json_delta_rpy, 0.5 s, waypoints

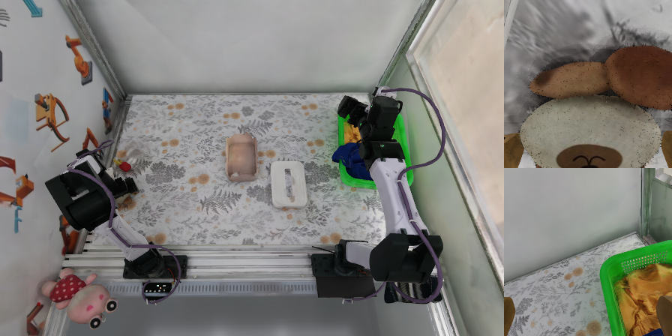R 404 -346 316, 92 -15 -36, -26 -93 -26, 93. L 240 475 10, -1 0 -100, 50 -86 0, 93. Camera -164 -1 952, 49 -1 -87, -1 -100 1

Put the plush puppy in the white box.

{"right": {"position": {"x": 0.0, "y": 0.0, "z": 0.2}, "rotation": {"roll": 0.0, "pitch": -0.1, "yaw": 0.0}}, "left": {"position": {"x": 1.3, "y": 1.0, "z": -0.5}, "rotation": {"roll": 0.3, "pitch": -0.4, "yaw": 0.3}, "grip": 0.96}}
